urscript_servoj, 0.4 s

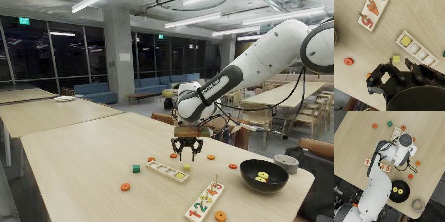R joints -5 30 2 -98 -1 130 45, 674 -34 59, 0 1 -100, 74 67 1, 48. Camera 198 563 485, 68 -68 -26, -71 -70 -2
servoj([-0.0807, 0.5322, 0.0319, -1.7101, -0.0209, 2.2736, 0.7886])
rq_move(109)

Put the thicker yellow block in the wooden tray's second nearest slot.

servoj([-0.0849, 0.5530, 0.0334, -1.6882, -0.0373, 2.2692, 0.7697])
rq_move(107)
